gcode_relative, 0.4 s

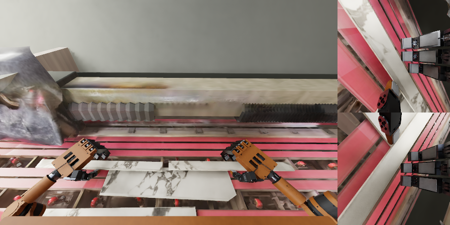R 400 -370 56, 4 1 -100, -95 30 -4, 33, tips -132 -51 134, -153 -109 124, -111 -122 125, -84 -143 112. L 405 402 55, 5 -1 -100, 98 21 4, 33, tips -132 57 131, -148 118 120, -105 127 121, -77 148 112. Base. Camera 84 1 716, 77 -1 -63, 0 -100 1

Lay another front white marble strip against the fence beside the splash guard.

T1 G91 G1 X82.4 Y4.1 Z-4.0 A-0.3 B0.0 C0.1 S32.3
T2 G91 G1 X83.7 Y-4.8 Z-4.8 A-0.7 B0.2 C0.5 S31.4
T2 M100 (index) 0.2 0.0 0.9
M100 (base) 0.3 0.0 0.0
